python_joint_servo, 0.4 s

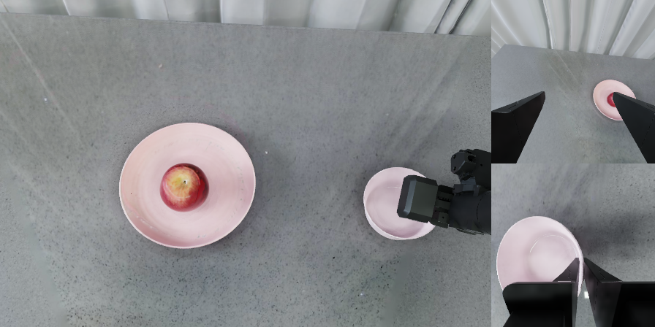R joints -21 115 62 -18 -15 -2, 391 -354 58, 38 13 -91, -24 -94 -23, 3. L joints -1 68 74 -45 -1 -1, 345 249 383, 77 0 -63, 0 -100 0, 86. Camera 159 -34 785, 42 -3 -91, -8 -100 0
right.servo_j([-0.370, 2.010, 1.079, -0.312, -0.258, -0.035])
right.gripper.move(0.003)
left.servo_j([-0.012, 1.190, 1.289, -0.787, -0.012, -0.010])
left.gripper.move(0.086)

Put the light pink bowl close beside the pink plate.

right.servo_j([-0.365, 1.983, 1.094, -0.348, -0.258, -0.035])
right.gripper.move(0.000)
